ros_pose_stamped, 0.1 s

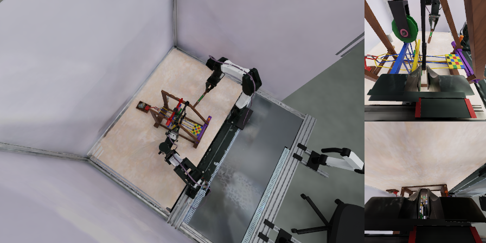R 281 -310 111, 2 29 -96, -100 10 1, 16. L 306 67 150, 9 -100 0, -100 -9 0, 12. Camera 128 300 1298, 15 -24 -96, -84 -54 1
right_pose: {position: {x: 0.2807, y: -0.3100, z: 0.1112}, orientation: {x: -0.664, y: 0.734, z: 0.100, w: 0.105}}
right_gripper: {position: 0.0158}
left_pose: {position: {x: 0.3060, y: 0.0671, z: 0.1495}, orientation: {x: 0.523, y: -0.476, z: 0.523, w: 0.476}}
left_gripper: {position: 0.0120}

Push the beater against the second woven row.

right_pose: {position: {x: 0.2807, y: -0.3101, z: 0.1112}, orientation: {x: -0.664, y: 0.734, z: 0.100, w: 0.104}}
right_gripper: {position: 0.0000}
left_pose: {position: {x: 0.2921, y: 0.0661, z: 0.1483}, orientation: {x: 0.543, y: -0.454, z: 0.502, w: 0.497}}
left_gripper: {position: 0.0000}
